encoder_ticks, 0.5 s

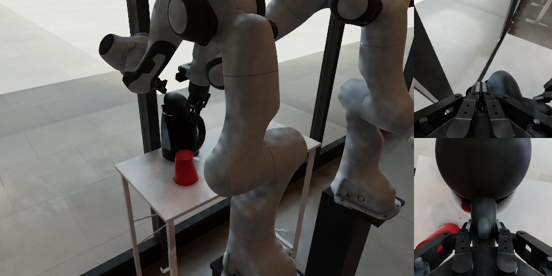R joints 72 10 -40 -128 2 149 -25, 511 60 202, 25 5 -97, 21 -98 0, 31. L joints -5 12 4 -114 -61 127 57, 640 112 279, 24 -69 -68, -91 -40 8, 1. Camera -414 709 739, 69 -53 -49, -61 -79 0
2873,2160,1589,593,2073,3745,1760,31,1996,2188,2092,750,1357,3491,2696,1

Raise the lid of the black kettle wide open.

2870,2167,1588,598,2069,3758,1760,0,1979,2075,2090,652,1405,3472,2638,0
